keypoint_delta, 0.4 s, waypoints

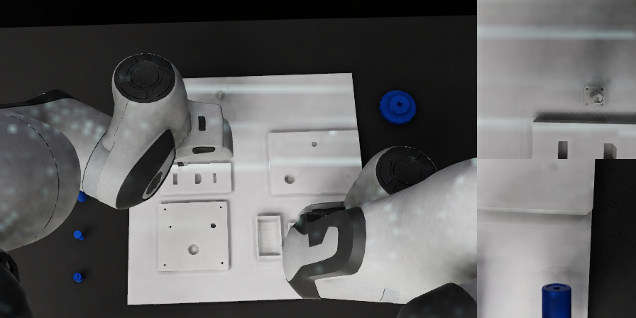R 188 960 218, 0 100 1, 100 0 8, 13. L -109 929 317, -1 100 -1, 100 1 6, 29. Camera 1006, 0 95 33, 100 0 0

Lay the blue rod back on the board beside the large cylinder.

R505513496506500500492501497 L465495450497501503506501503
